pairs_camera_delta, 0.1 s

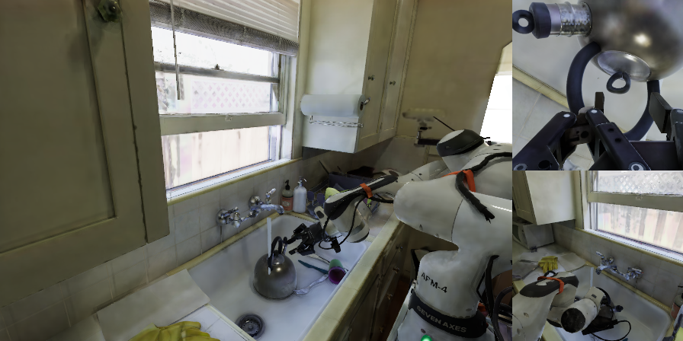R 144 320 1036, -79 54 30, 10 59 -80, 49. Camera 614, 1 -96 -28

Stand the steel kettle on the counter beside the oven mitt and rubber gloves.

position x=-4 y=-23 z=-4 rotation rx=+8.3 ry=-11.6 rz=-4.4 grip=-1
